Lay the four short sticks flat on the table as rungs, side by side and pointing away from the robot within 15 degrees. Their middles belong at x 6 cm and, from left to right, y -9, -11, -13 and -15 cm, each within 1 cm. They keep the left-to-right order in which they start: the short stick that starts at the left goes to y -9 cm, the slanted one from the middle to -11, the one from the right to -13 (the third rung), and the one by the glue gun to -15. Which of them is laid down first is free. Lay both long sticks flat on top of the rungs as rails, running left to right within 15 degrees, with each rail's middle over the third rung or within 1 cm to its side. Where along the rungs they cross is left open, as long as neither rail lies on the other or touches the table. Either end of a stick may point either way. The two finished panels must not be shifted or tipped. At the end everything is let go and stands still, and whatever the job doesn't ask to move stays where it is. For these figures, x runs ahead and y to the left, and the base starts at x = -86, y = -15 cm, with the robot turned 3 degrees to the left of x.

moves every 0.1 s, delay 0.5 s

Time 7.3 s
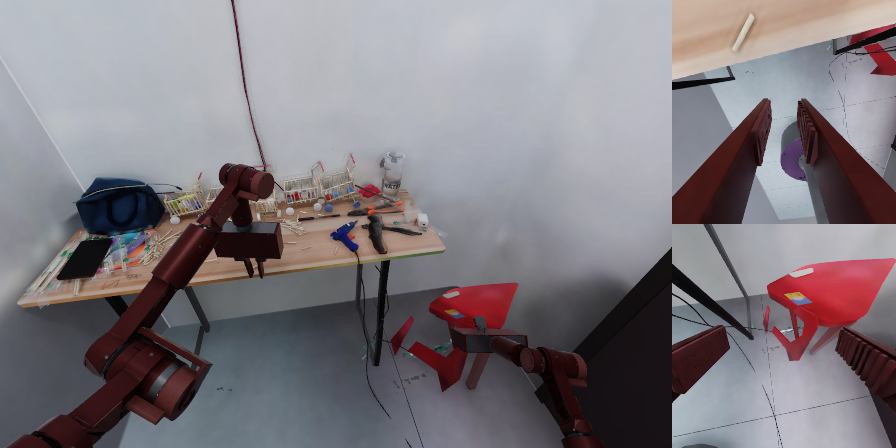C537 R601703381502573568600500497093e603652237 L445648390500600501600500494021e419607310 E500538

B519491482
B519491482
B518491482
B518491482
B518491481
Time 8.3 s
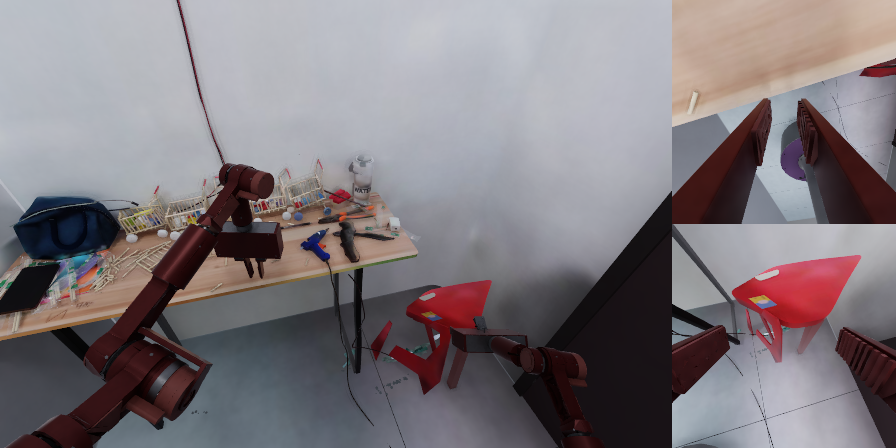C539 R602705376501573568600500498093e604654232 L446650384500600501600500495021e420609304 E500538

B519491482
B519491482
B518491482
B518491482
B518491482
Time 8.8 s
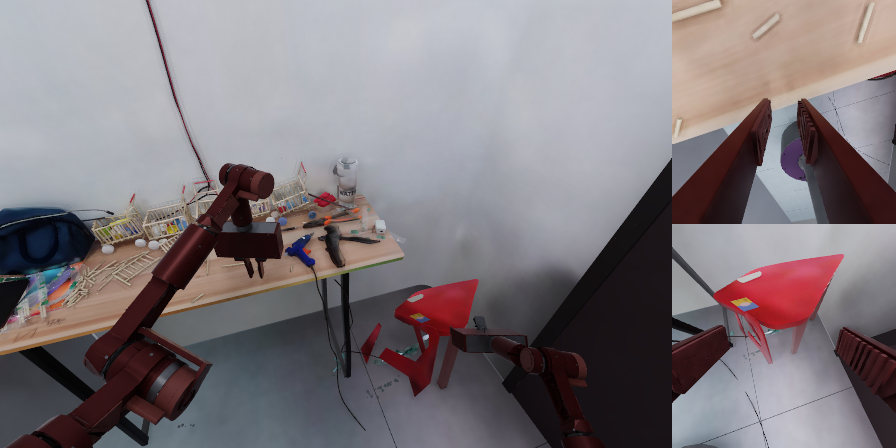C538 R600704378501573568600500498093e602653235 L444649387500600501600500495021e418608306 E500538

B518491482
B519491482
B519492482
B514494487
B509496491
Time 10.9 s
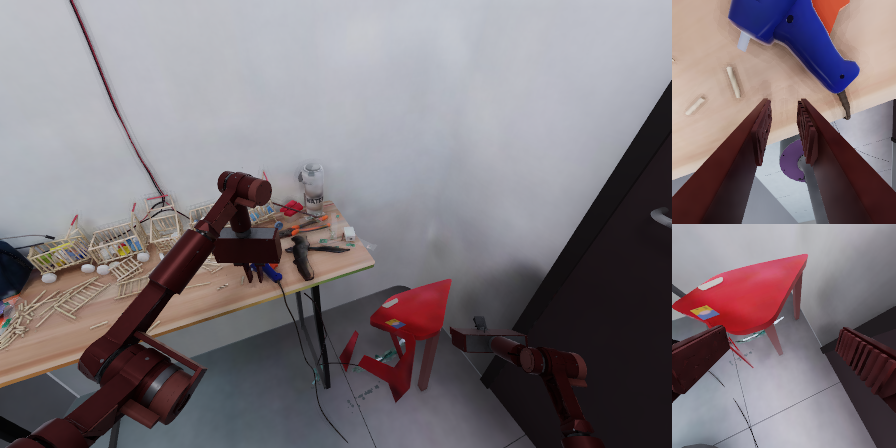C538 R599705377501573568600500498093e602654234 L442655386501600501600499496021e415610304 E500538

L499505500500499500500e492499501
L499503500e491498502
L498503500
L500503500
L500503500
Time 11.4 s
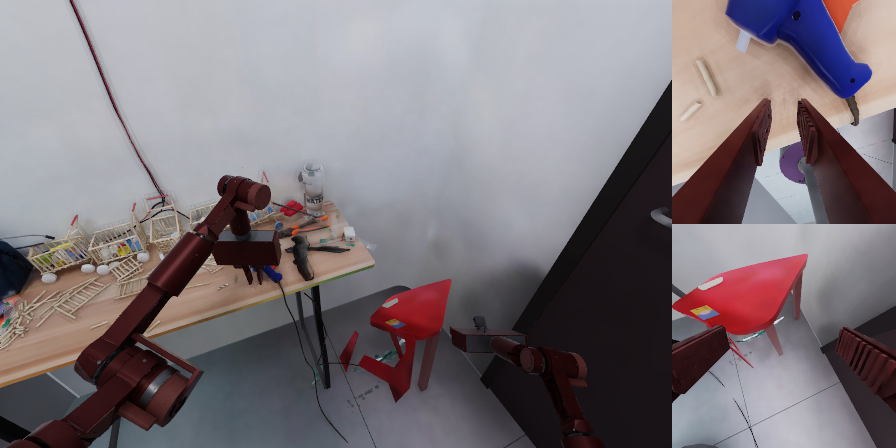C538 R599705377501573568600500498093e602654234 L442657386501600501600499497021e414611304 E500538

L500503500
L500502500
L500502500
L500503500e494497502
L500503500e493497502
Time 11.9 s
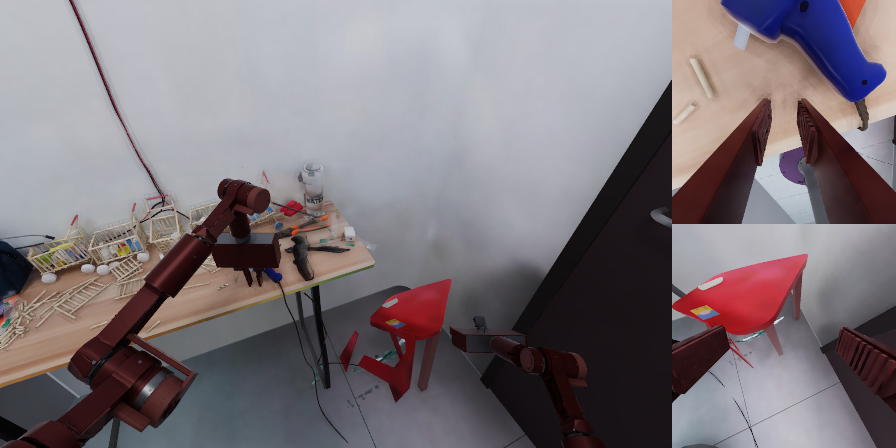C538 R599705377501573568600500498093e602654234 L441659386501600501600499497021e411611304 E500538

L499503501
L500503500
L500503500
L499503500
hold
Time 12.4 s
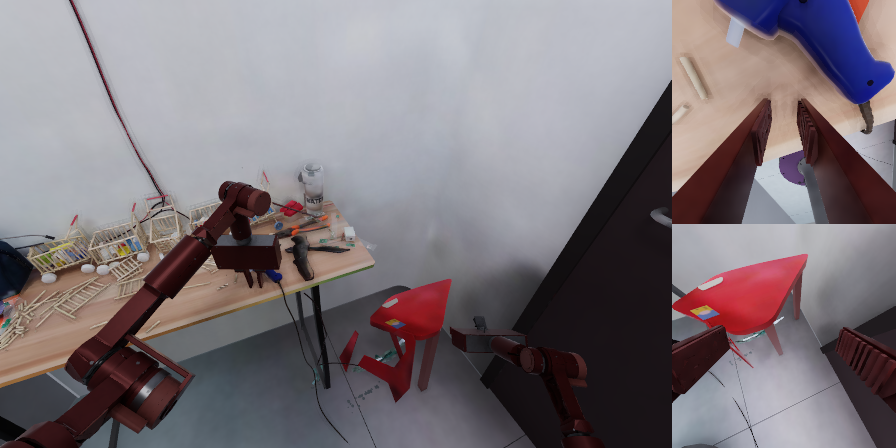C538 R599705377501573568600500498093e602654234 L441661386501600501600499497021e410611304 E500538

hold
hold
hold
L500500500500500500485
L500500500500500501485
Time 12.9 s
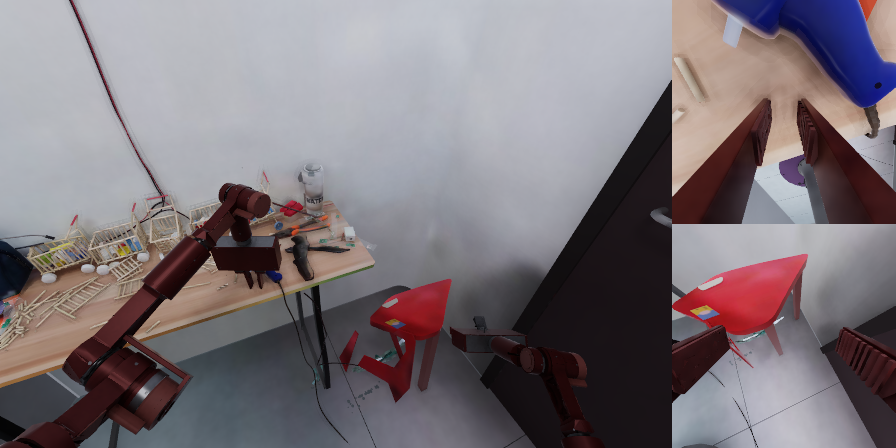C538 R599705377501573568600500498093e602654234 L441662386501600501600499497021e410611304 E500538

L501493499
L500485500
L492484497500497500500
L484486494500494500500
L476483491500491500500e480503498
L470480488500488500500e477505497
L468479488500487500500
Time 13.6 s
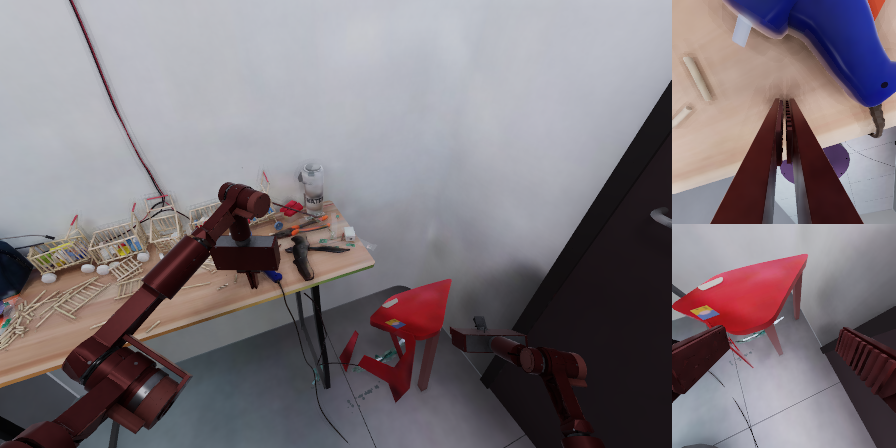C538 R599705377501573568600500498093e602654234 L440660386500600501600500498002e408611304 E500538

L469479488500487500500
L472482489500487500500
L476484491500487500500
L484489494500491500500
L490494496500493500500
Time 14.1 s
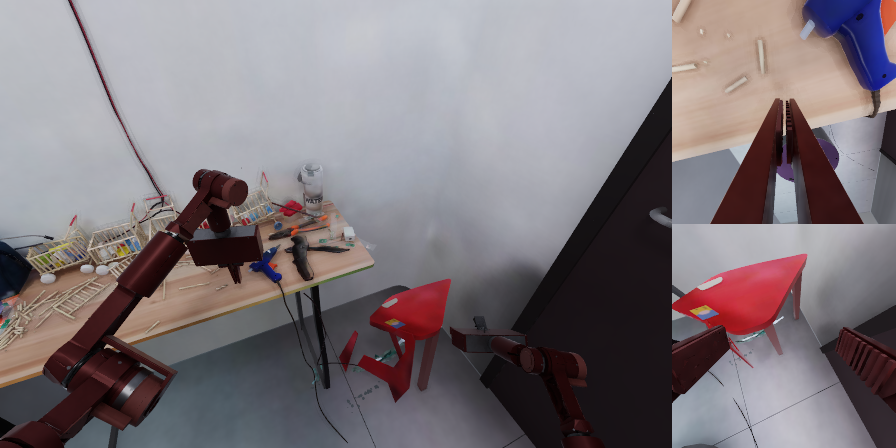C538 R599705377501573568600500498093e602654234 L428649381500600501599499516002e401612303 E500538

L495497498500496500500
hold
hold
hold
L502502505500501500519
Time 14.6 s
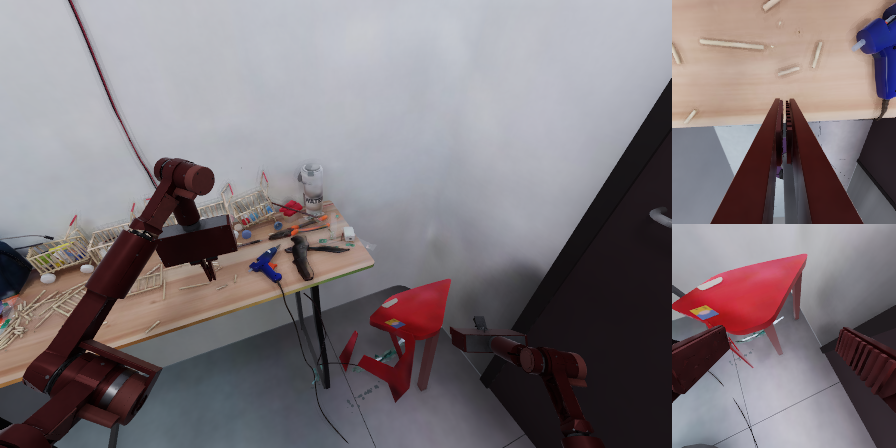C538 R599705377501573568600500498093e602654234 L418642377501600501594499535002e396614302 E500538

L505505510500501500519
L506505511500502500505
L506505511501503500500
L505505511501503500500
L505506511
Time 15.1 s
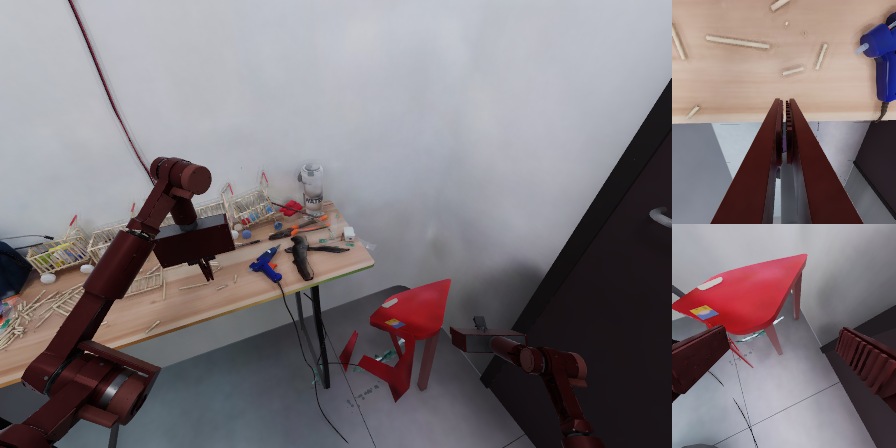C538 R599705377501573568600500498093e602654234 L417642377501600500593499537009e395614302 E500538

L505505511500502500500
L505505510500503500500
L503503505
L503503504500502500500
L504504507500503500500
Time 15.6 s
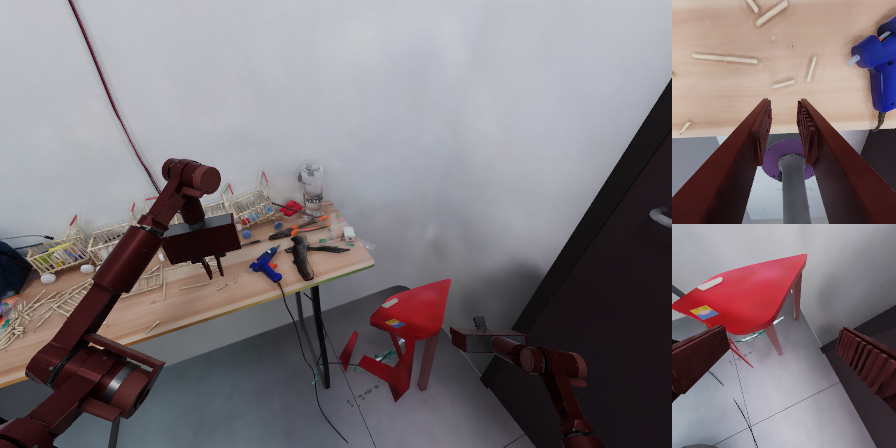C538 R599705377501573568600500498093e602654234 L419645382500600501594499533021e397611304 E500538

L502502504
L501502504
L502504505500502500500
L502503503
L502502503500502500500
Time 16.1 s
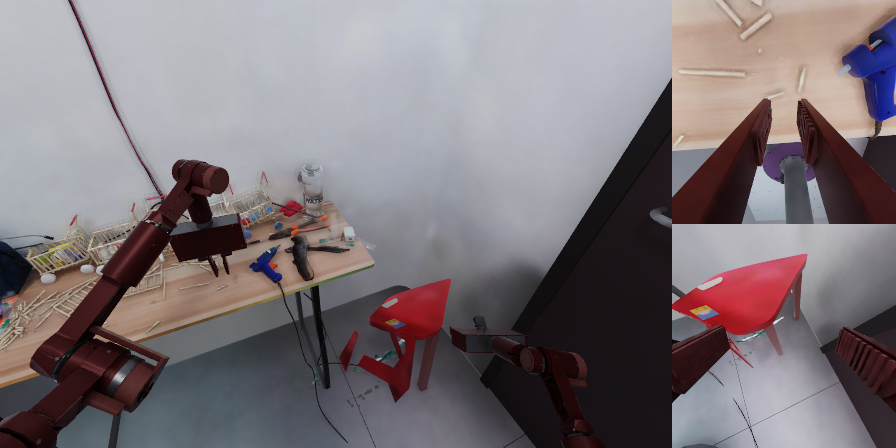C538 R599705377501573568600500498093e602654234 L421648387500600501596500529021e399609306 E500538

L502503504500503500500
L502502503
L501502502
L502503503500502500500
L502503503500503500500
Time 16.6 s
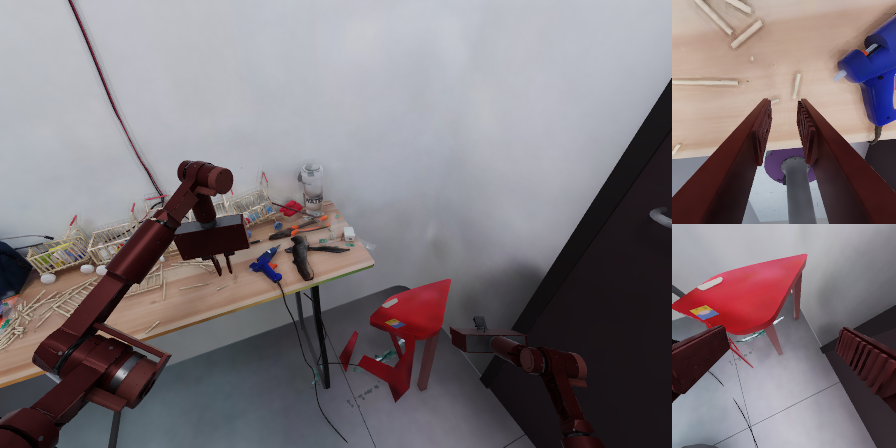C538 R599705377501573568600500498093e602654234 L422650389500600501597500526021e400607306 E500538

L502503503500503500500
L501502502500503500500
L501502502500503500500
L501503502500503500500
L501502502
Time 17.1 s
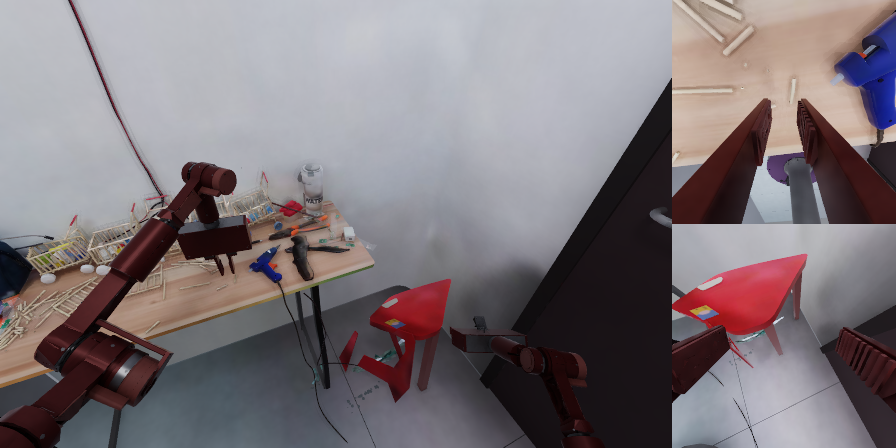C538 R599705377501573568600500498093e602654234 L423651390500600501597500523021e401606307 E500538

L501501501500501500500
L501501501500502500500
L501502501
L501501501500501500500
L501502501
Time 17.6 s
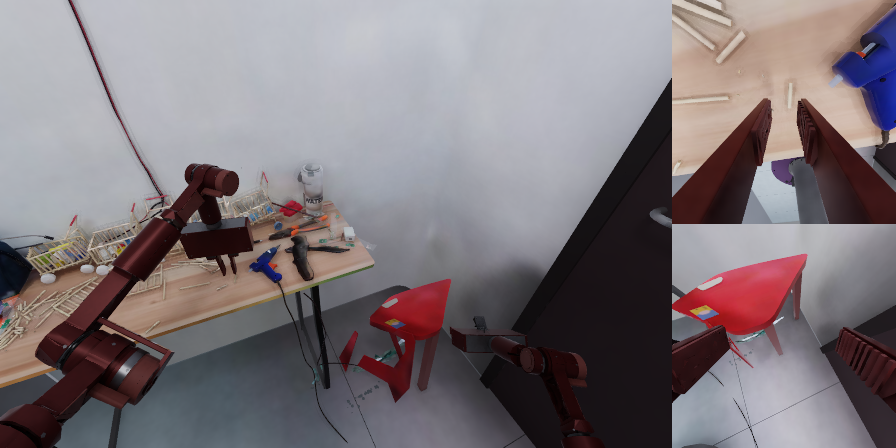C538 R599705377501573568600500498093e602654234 L423653391500600500598500518021e401606307 E500538

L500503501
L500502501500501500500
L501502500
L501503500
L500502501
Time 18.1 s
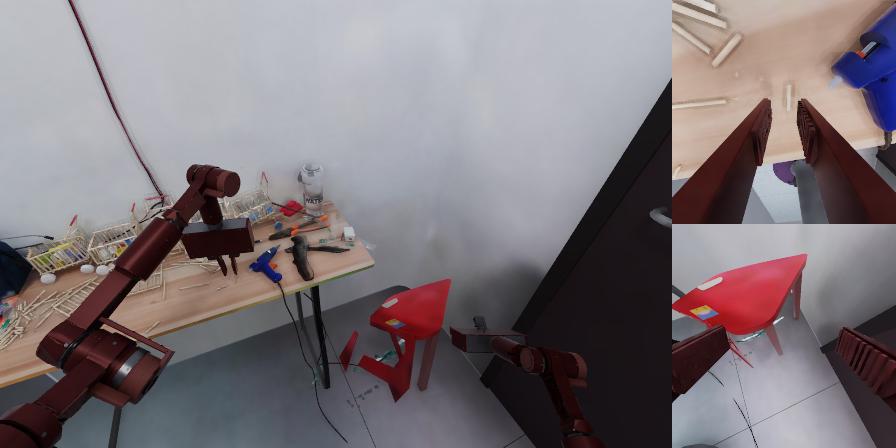C538 R599705377501573568600500498093e602654234 L423654392500600500599500516021e401605308 E500538

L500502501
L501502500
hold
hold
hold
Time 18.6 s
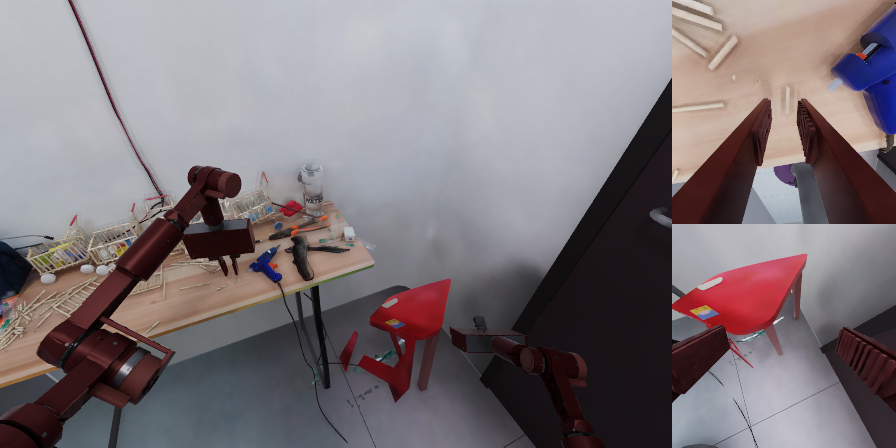C538 R599705377501573568600500498093e602654234 L424655392500600501599500515021e402605308 E500538

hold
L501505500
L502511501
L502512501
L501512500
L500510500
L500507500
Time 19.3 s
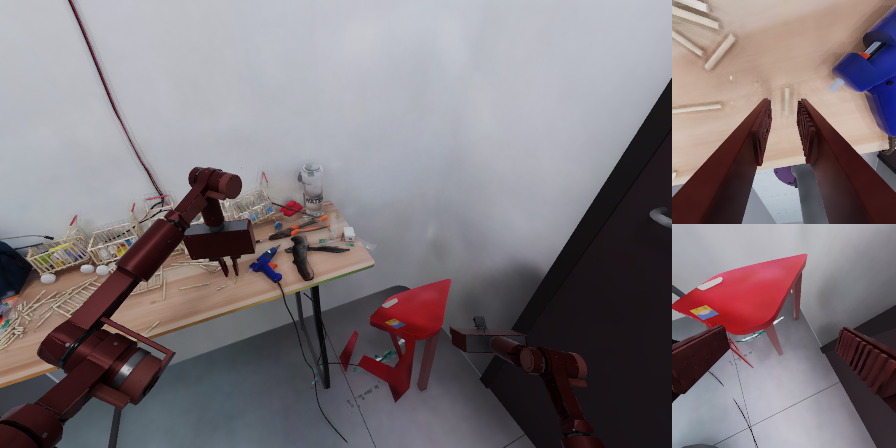C538 R599705377501573568600500498093e602654234 L424656392500600500599500515021e402606307 E500538

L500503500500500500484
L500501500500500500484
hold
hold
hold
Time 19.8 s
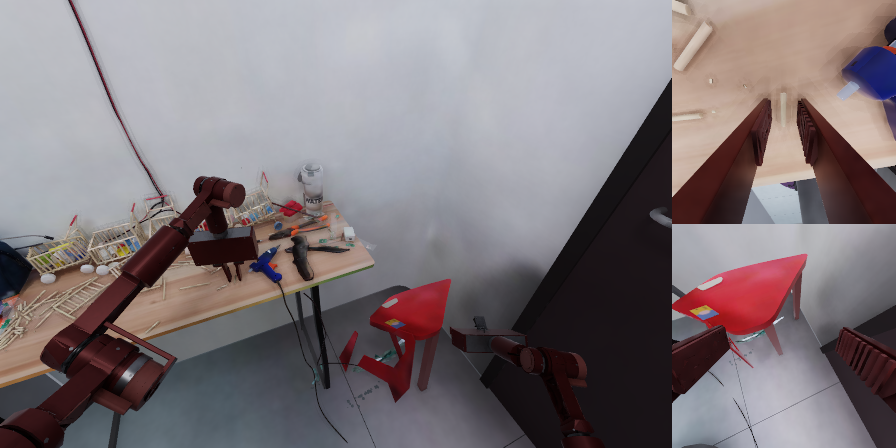C538 R599705377501573568600500498093e602654234 L425662392500600500599500515021e402607307 E500538

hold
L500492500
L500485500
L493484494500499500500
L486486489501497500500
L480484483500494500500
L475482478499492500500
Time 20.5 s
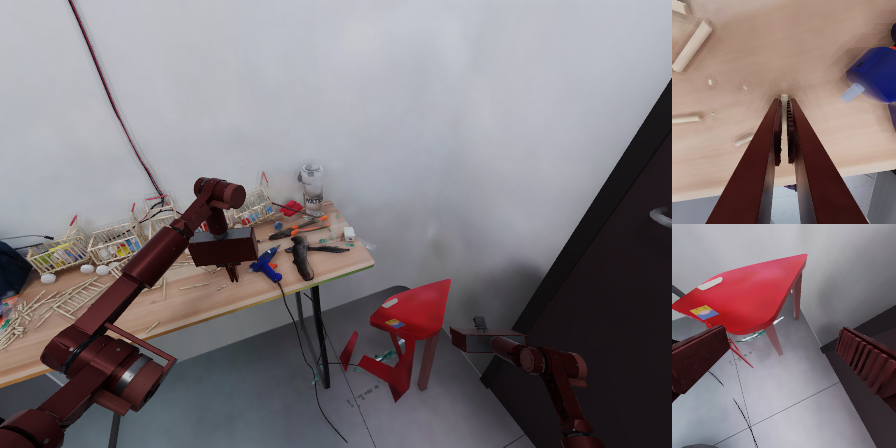C538 R599705377501573568600500498093e602654234 L424662392500600501599500515003e402608306 E500538

L473480479500493500500
L474479479500493500500
L476481481500492500500
L480485483500492500500
L486489489500494500500
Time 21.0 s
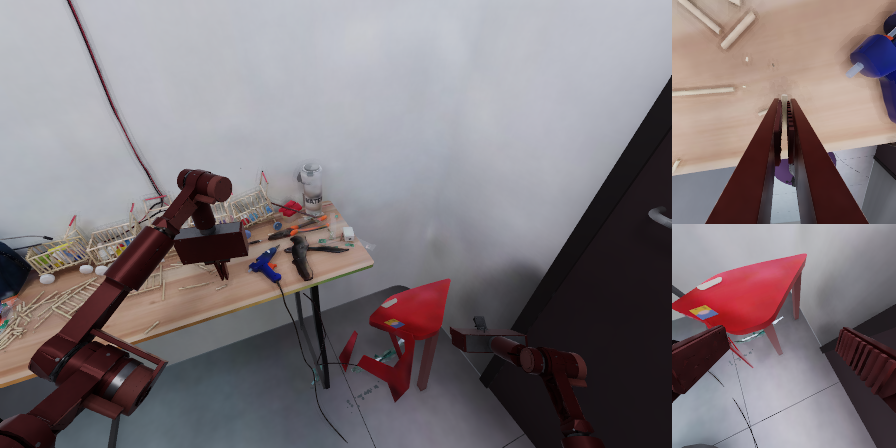C538 R601705377501573568600500498093e604654234 L421653386500600501598499521003e399610304 E500538

L492493494500496500500
L496497497
hold
hold
hold
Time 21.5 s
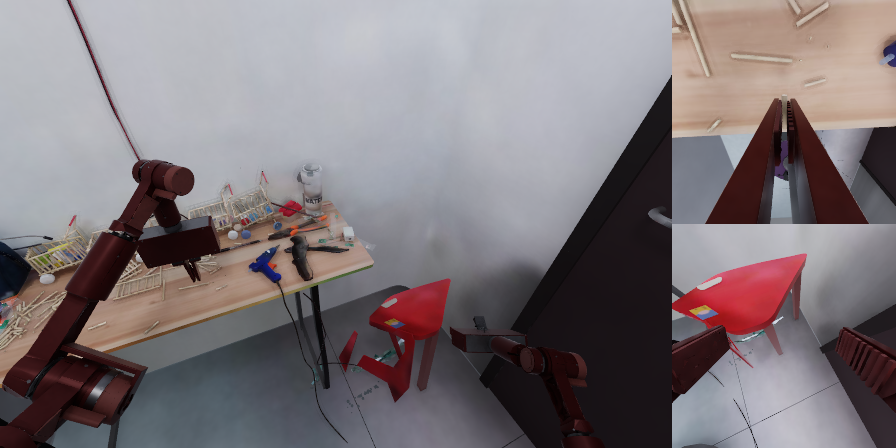C538 R601705377501573568600500498093e605654234 L408644376501600500594499534003e391615301 E500538

L497503497
L493506494
L492508494
L492508494
L492508494
L492509494e487505491
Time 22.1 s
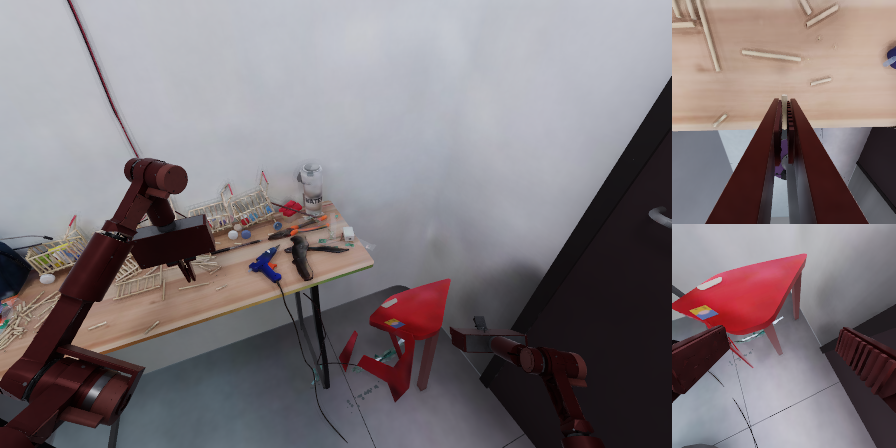C538 R601705377501573568600500498093e605654234 L407643375501600501593499537003e390615300 E500538

L493509494e486505491
L493509494
L493510494
L493510494
L494510495
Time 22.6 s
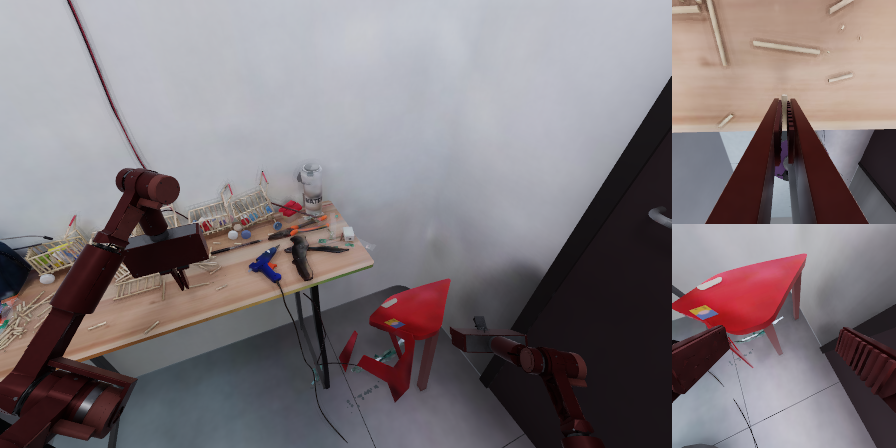C538 R601705377501573568600500498093e605654234 L402647372501600500593499537003e387619296 E500538

L495511496
L496511496501500501500e490504492
L496511496e489503492
L497512497
L498513499
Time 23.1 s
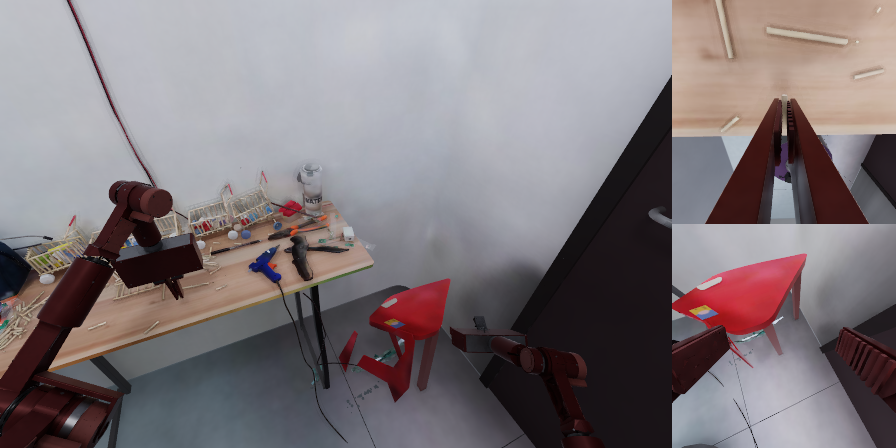C538 R601705377501573568600500498093e605654234 L399652368501600500593499537003e382622292 E500538

L499512499
L499511499
L500508500
L500506500
L500503500500500500507
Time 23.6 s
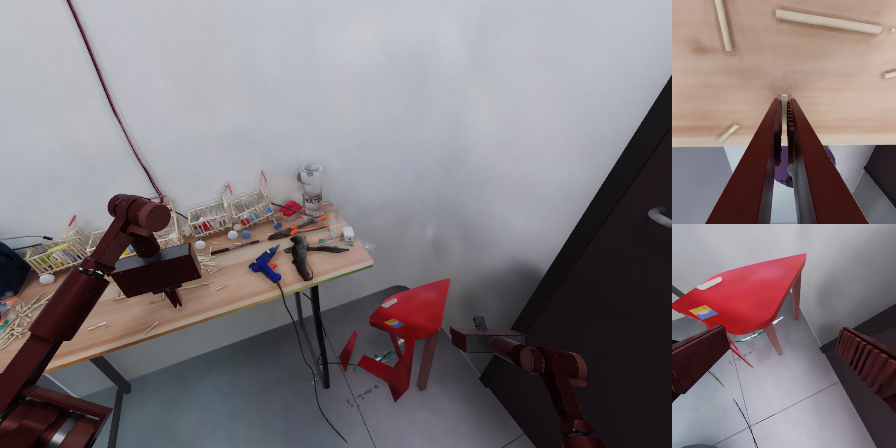C538 R601705377501573568600500498093e605654234 L397658367500600501593500537003e379624288 E500538

L500501500499500500507
hold
hold
hold
hold
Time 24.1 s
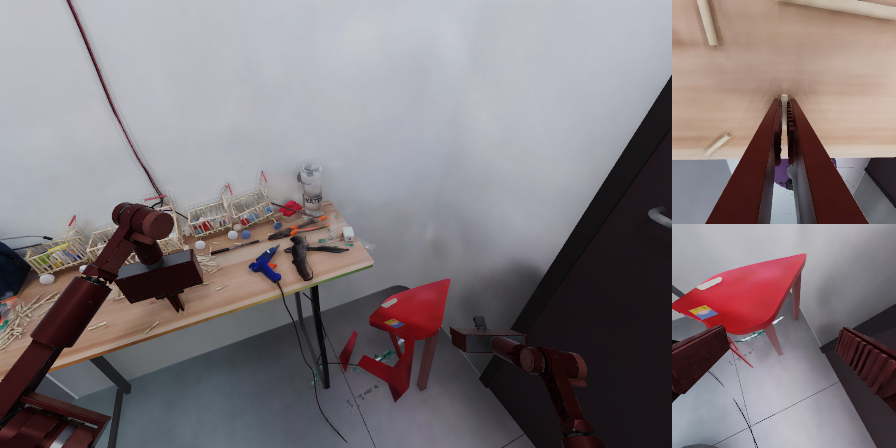C538 R601705377501573568600500498093e605654234 L397662367500600502593499537007e378626287 E500538

L500492500
L500484500
L505489504501506499500
L509496507501512499500
L510498508500515500512
L510498508500517500512
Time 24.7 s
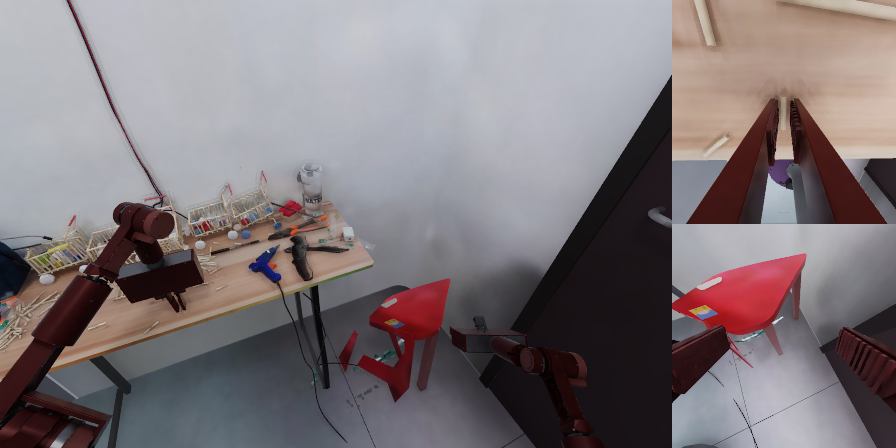C538 R601705377501573568600500498093e605654234 L397662367500600501593500538009e379625287 E500538

L510497508500518500500
L510498508500518500500
L511494509500518500500
L512490510500518500500
L518485515500518500500
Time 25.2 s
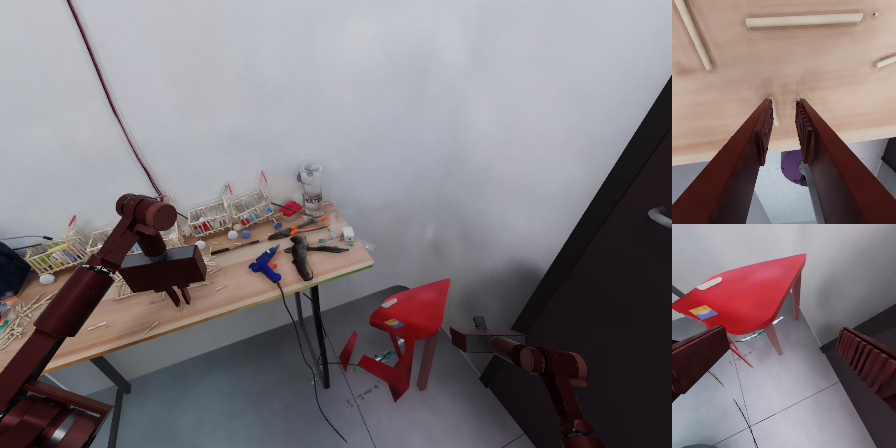C538 R601705377501573568600500498093e605654234 L399658370500600501598500519020e379622290 E500538

L523481518500518500500
L524479519501518500500
L522481519501518500500
L516487513500516500500
L510491508500513500500
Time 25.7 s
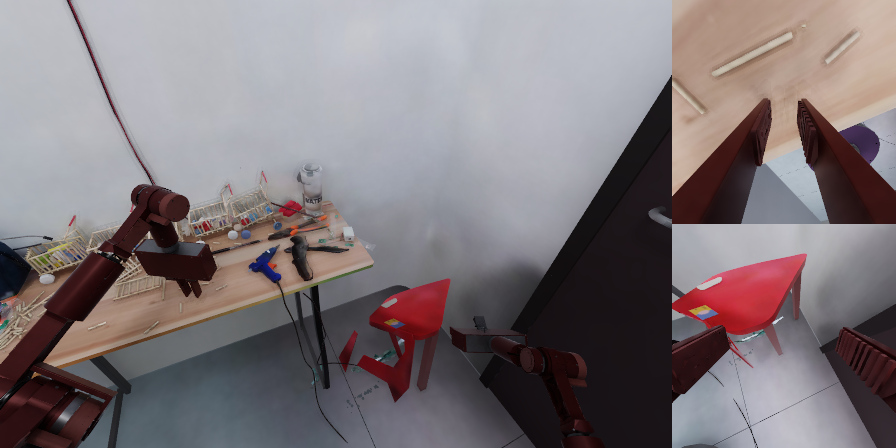C538 R601705377501573568600500498093e604654234 L407654375500600500598500480021e381616297 E500538

L505495504500507500500
hold
hold
hold
L501505500500504500500
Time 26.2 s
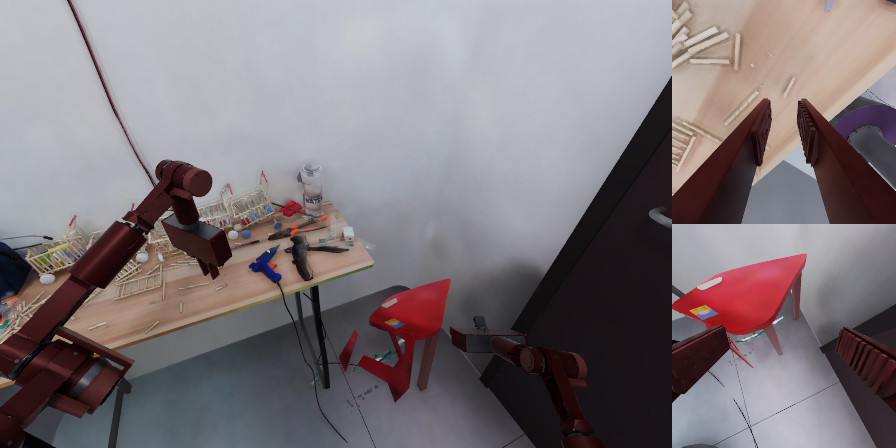C538 R601705377501573568600500498093e604654234 L417647383500600501588500452021e387607304 E500538

L501510500500508500500
L500512500500511500500
L500512500500512500500
L500512500500512500500
L500512501500512500500
L500512500500512500500
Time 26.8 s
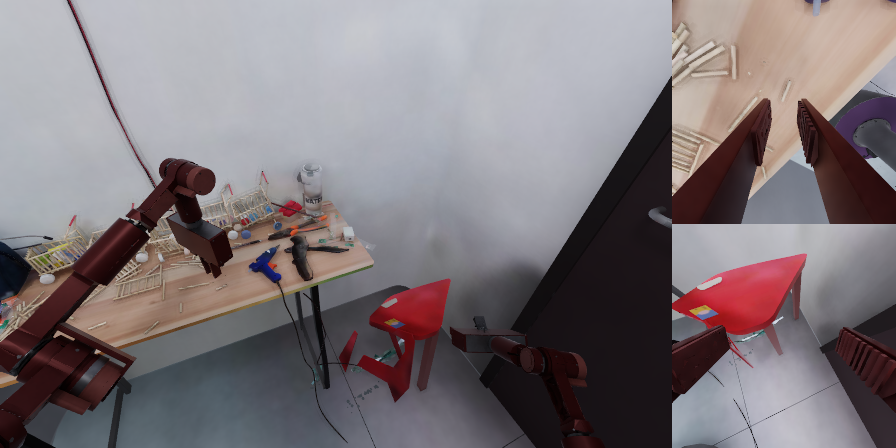C538 R601705377501573568600500498093e604654234 L418648384500600501582500443021e388606305 E500538

L501512500500513500500
L500512500500510500500
L500512500500506500500
L500512500
L500512500
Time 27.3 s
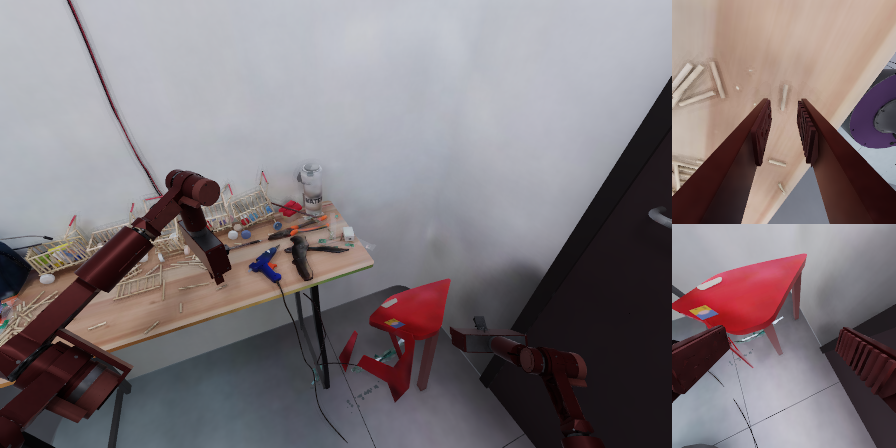C538 R601705377501573568600500498093e604654234 L418653384500600501568501427021e387608304 E500538

L500509500
L500507500
L500503500500500500484
L500500500500500500484
hold
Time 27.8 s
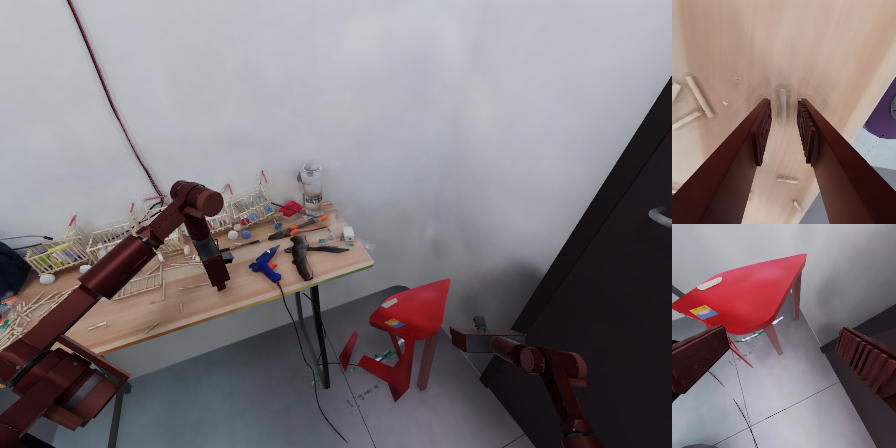C538 R601705377501573568600500498093e604654234 L419661384500600501558501418021e386610302 E500538

hold
hold
hold
L500493500
L500486500
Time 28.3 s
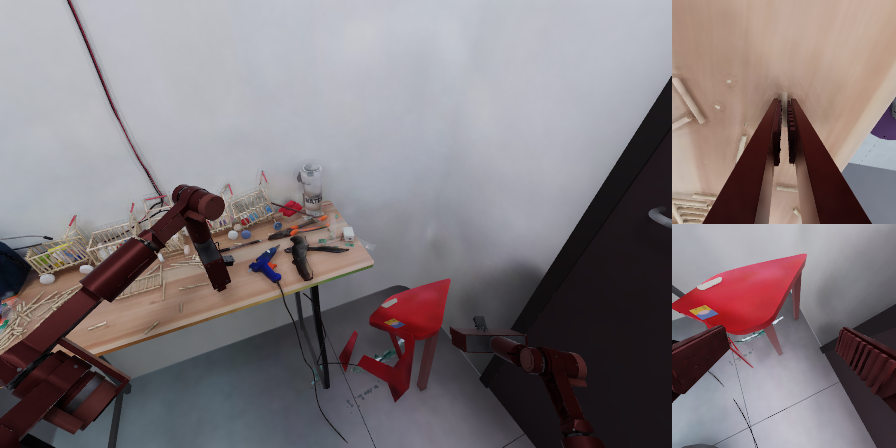C538 R601705377501573568600500498093e604654234 L419662384501600501558501418004e386610302 E500538

L491484493500492500500
L482483487500484500500
L476481482500482500500
L472478479500481500500
L472479480500481500500
L473480481500482500500
L481486486500482500500
L488492492500482500500
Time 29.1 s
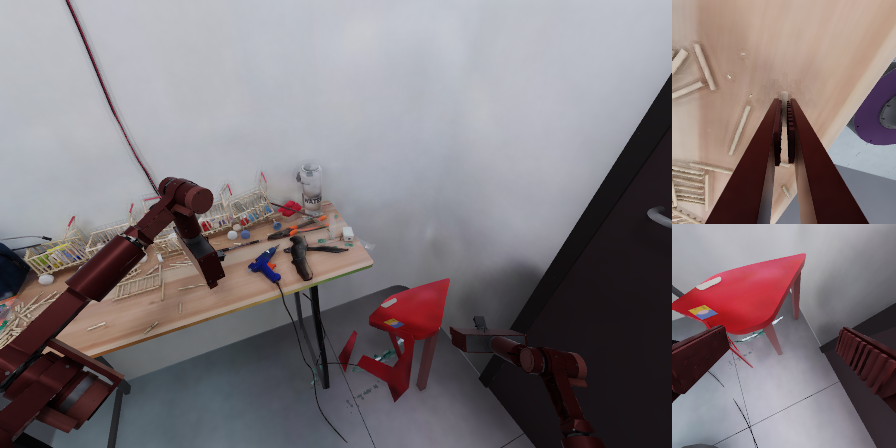C538 R601705377501573568600500498093e604654234 L414655380500600501570500428004e383611300 E500538

L495496496500490500500
hold
hold
hold
hold
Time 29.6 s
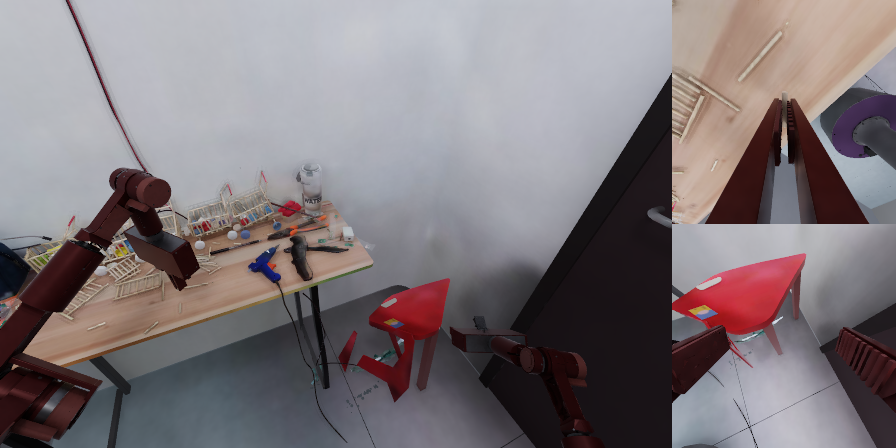C538 R601705377501573568600500498093e604654234 L400645371500600501591500458004e375613296 E500538

L496504498500493500500
L493508495500487500500
L492510494500484500500
L492510494500482500500
L493511494500482500500
L494511495500482500500
L494511495500482500500e495506492
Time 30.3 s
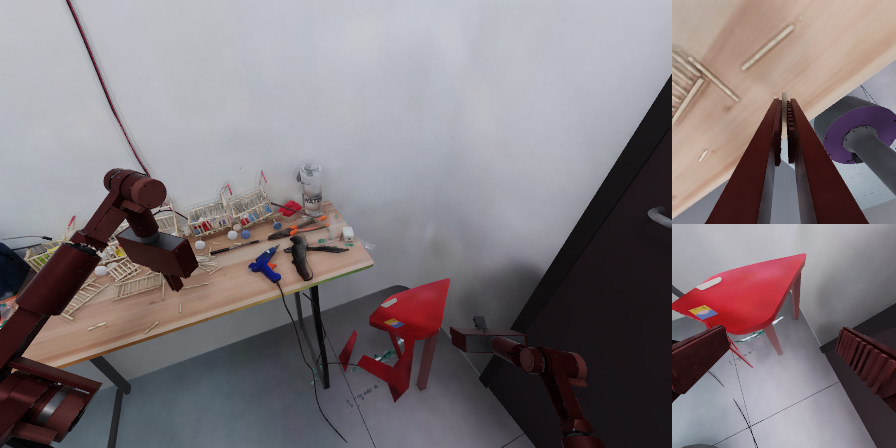C538 R601705377501573568600500498093e605654234 L399646370500600501596500472004e374616294 E500538

L494511495500482500500e494506491
L494512496500481500500
L496513497500481500500
L497513498500486500500
L499513498500490500500
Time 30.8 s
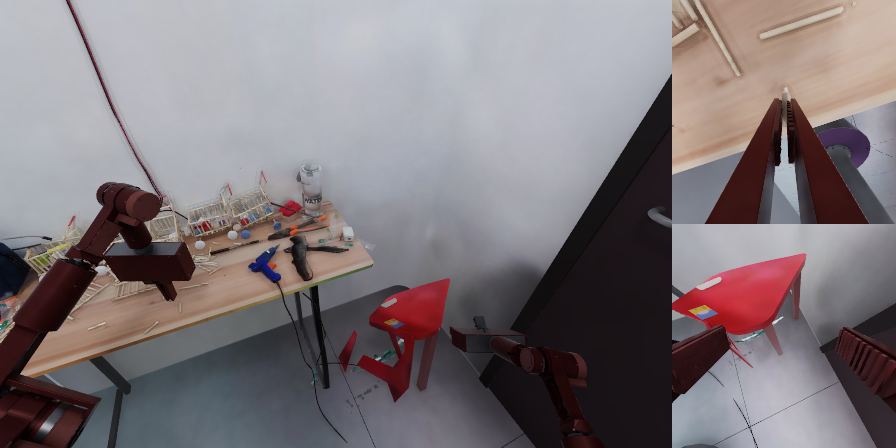C538 R601705377501573568600500498093e605654234 L395651367500600501600500504004e374620290 E500538

L499512499500495500500
L500512499
L500509500
L500506500
L500503500500500500507
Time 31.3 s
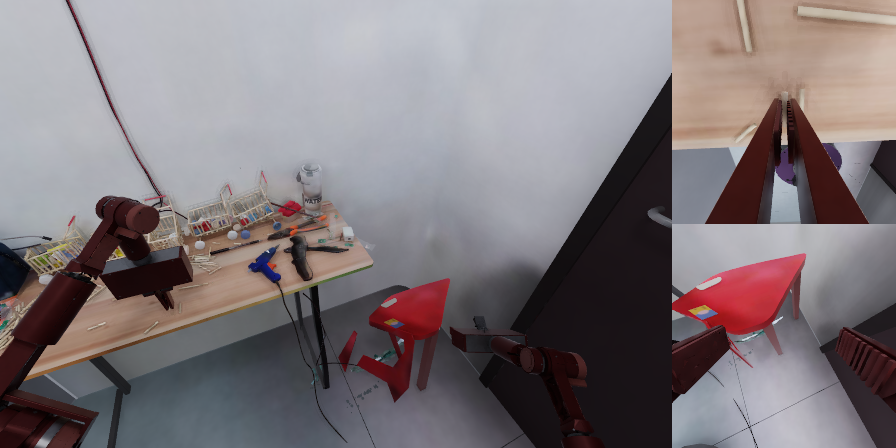C538 R601705377501573568600500498093e605654234 L392658365500600501593500537004e374624286 E500538

L500500500500500500507
hold
hold
hold
hold
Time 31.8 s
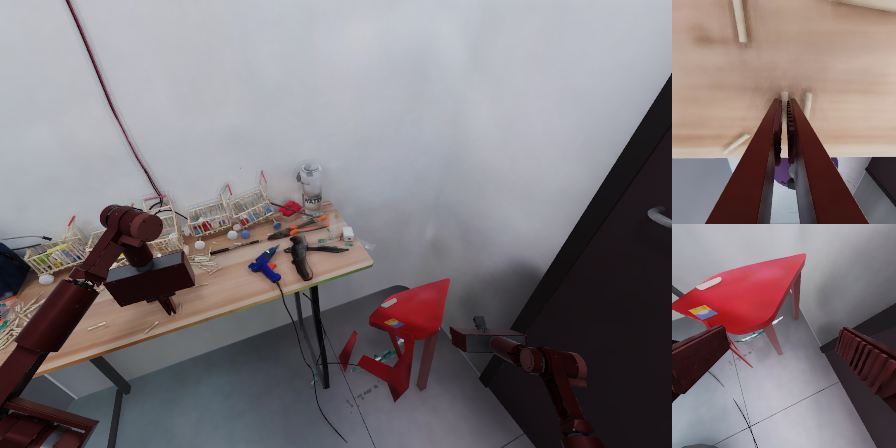C538 R601705377501573568600500498093e605654234 L392662365500600501592499538007e374626285 E500538

L500492500
L500484500
L500490500500506500500
L500498500500512500500e490494500
L495494493500515500511e484495495
L489489485500517500511
L485485479500517500500
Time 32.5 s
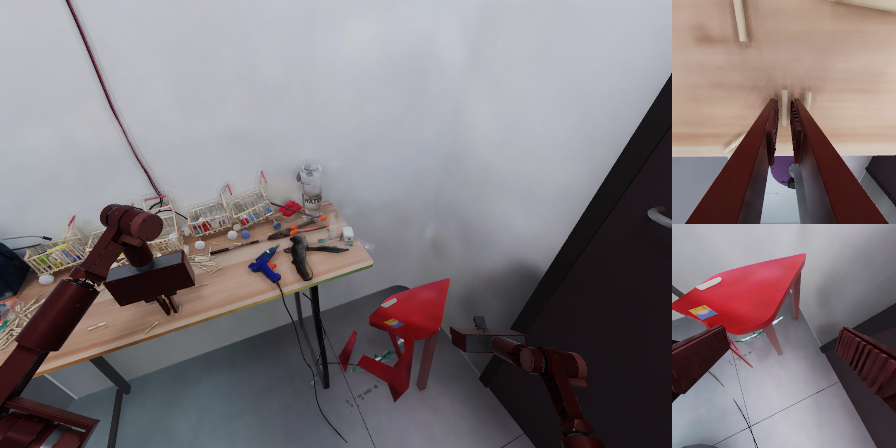C538 R601705377501573568600500498093e605654234 L392661365500600501593500538010e374625285 E500538

L483481475500518500500
L487485480500516500500
L490490486500513500500
L495496493500507500500e486494495
L499499499e491495498
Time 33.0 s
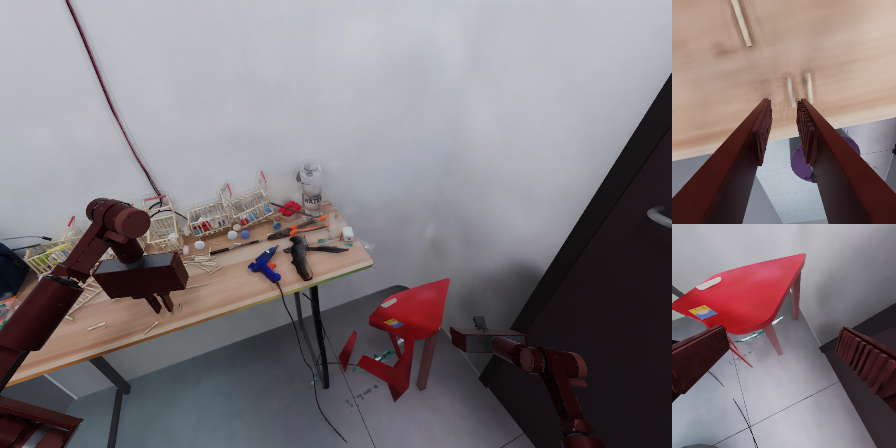C538 R601705377501573568600500498093e605654234 L390655361500600501599500512021e368623284 E500538

hold
hold
hold
hold
L500505499500505500500
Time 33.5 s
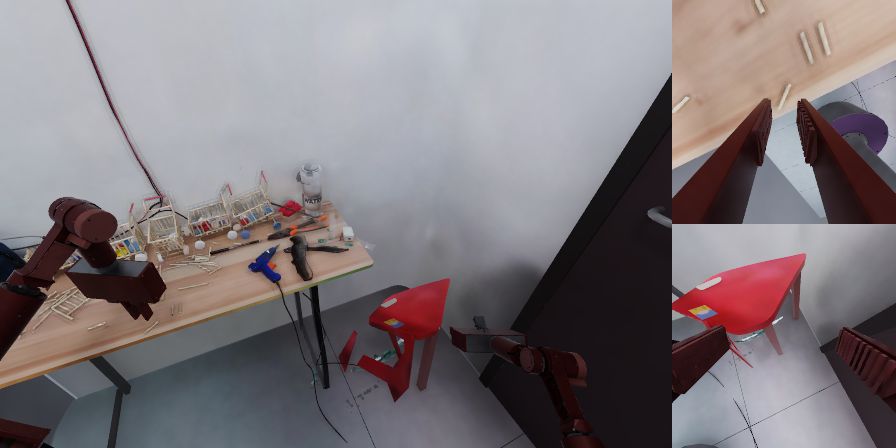C538 R601705377501573568600500498093e605654234 L385650353500600501599500490021e360622279 E500538

L499510499500510500500
L499511499500513500500
L500511499500515500500
L500511499500516500500
L499511499500516500500e490496495
L499511499500512500500e492497495
L499511500500508500500
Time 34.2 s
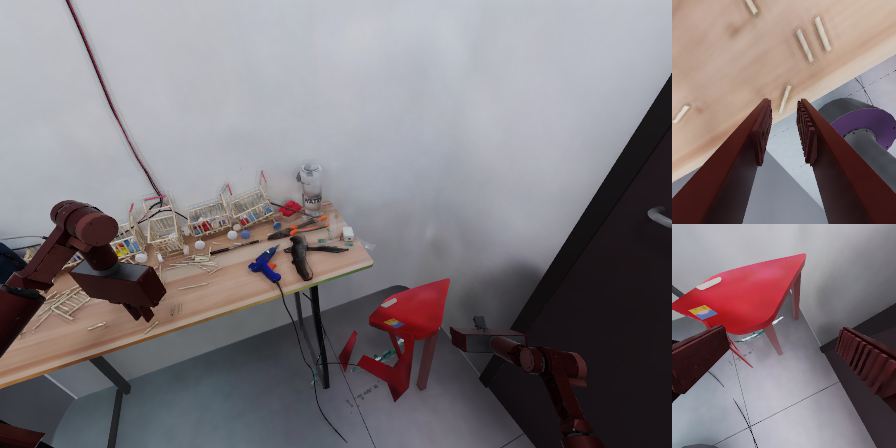C538 R601705377501573568600500498093e605654234 L385653353500600501597500477021e358621278 E500538

L500511500500504500500
L500511499
L500509499
L500507500
L500503500500500500485
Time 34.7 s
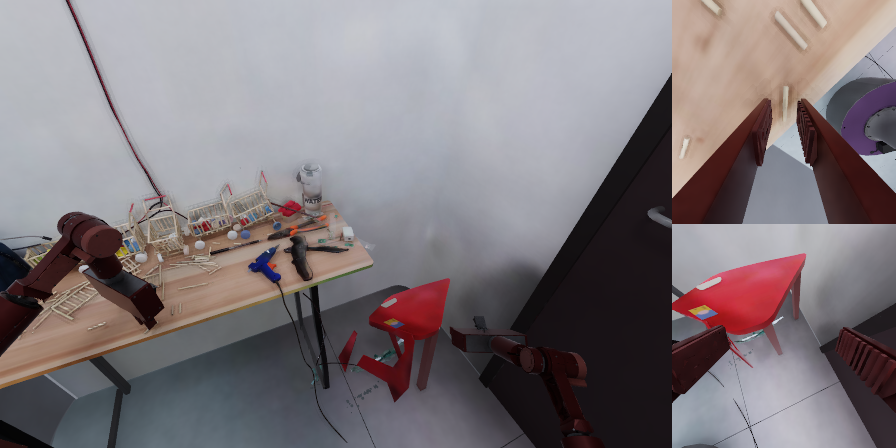C538 R601705377501573568600500498093e605654234 L385658353501600502588500453021e355621275 E500538

L500500500500500500485
L498500499
L500498499
hold
hold
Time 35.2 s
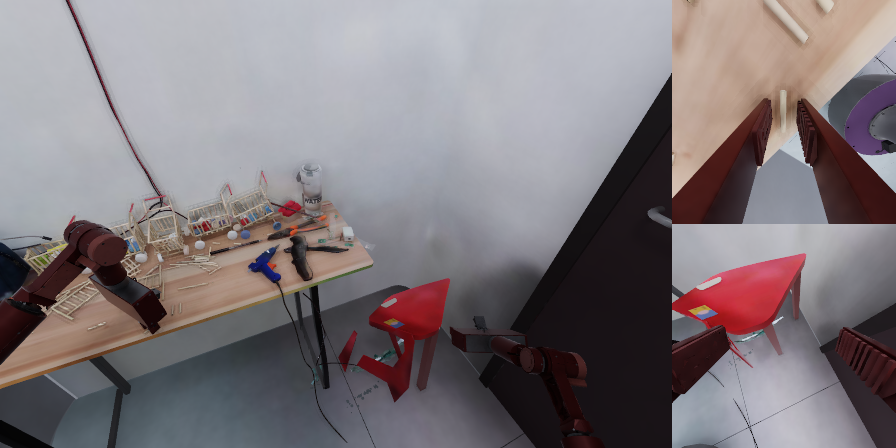C538 R601705377501573568600500498093e605654234 L384662353500600502588501452006e354622274 E500538

L500492500
L500485500
L501488504500492500500
L502493508500484500500
L504493510500482500500
L504492512500482500500
L504492512500482500500
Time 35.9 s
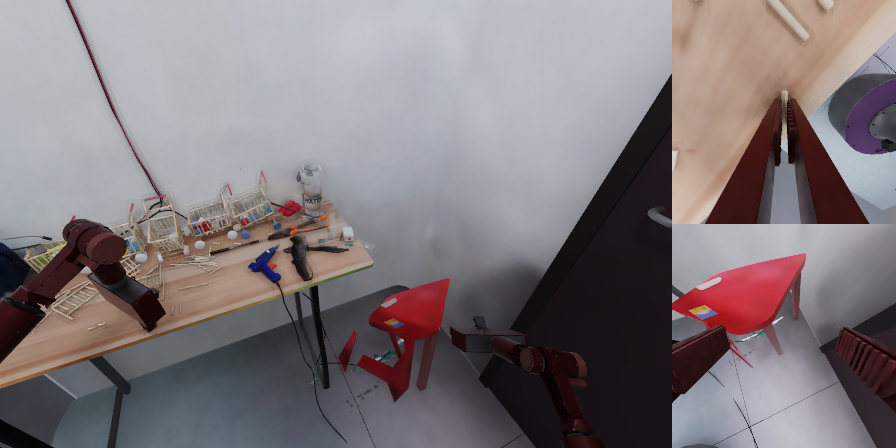C538 R601705377501573568600500498093e605654234 L385659352500600501588500452004e355621275 E500538

L504493511500482500500
L503495508500482500500
L502497505500482500500
L501498502500490500500
hold
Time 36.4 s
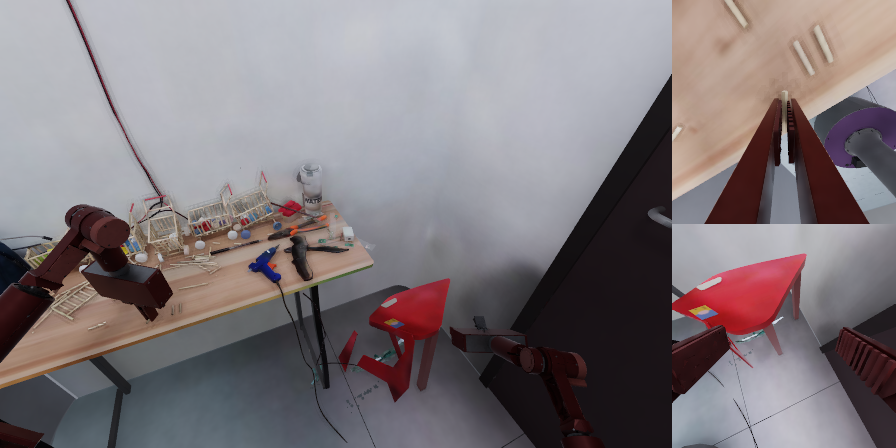C538 R601705377501573568600500498093e605654234 L386655358500600501599500485004e359621280 E500538

hold
hold
L502504503500494500500
L503507506500488500500
L503508506500486500500
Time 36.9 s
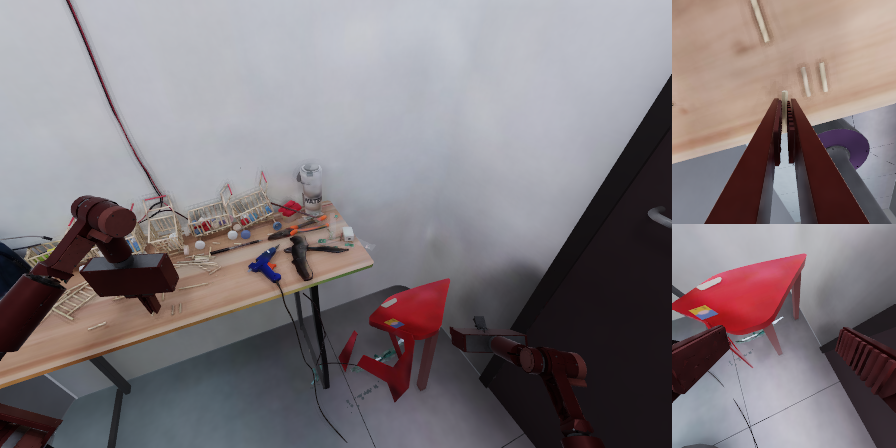C538 R601705377501573568600500498093e605654234 L387654360500600501600500508004e363620283 E500538

L502508506500484500500
L502509505500487500500
L502510503500490500500
L501511501500495500500
L500511500
L500509500
